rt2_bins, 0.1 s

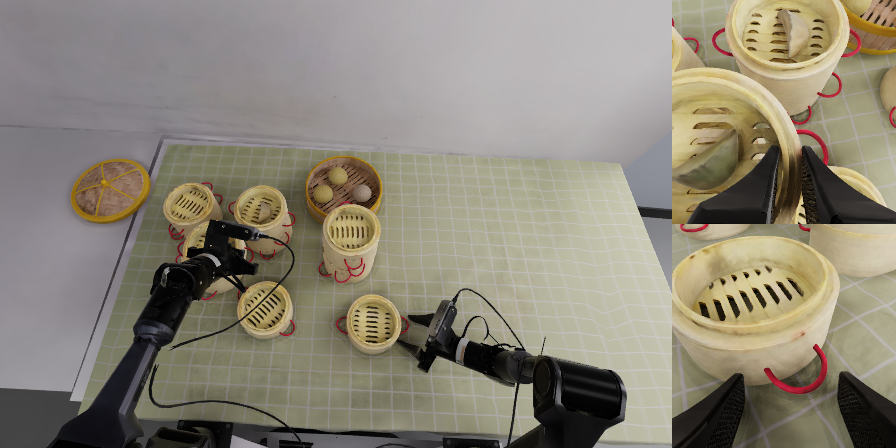R 268 -154 21, 37 78 -51, 90 -43 -1, 60. L 376 249 183, 57 -11 -81, -20 -98 -1, 14. Camera 76 19 926, 46 2 -89, 7 -100 1

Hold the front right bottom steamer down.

0 128 128 128 128 128 128 95 119 111 127 128 131 118 255
